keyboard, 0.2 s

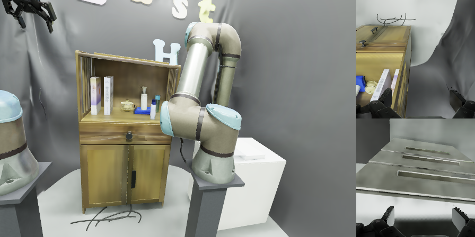R 239 451 955, 43 89 14, -33 1 95, 88. L -571 -88 725, -10 87 48, -97 1 -22, 88. Camera 344, 3 28 96, 99 -12 0

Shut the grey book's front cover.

R> d8 f8 w2 i2 l5
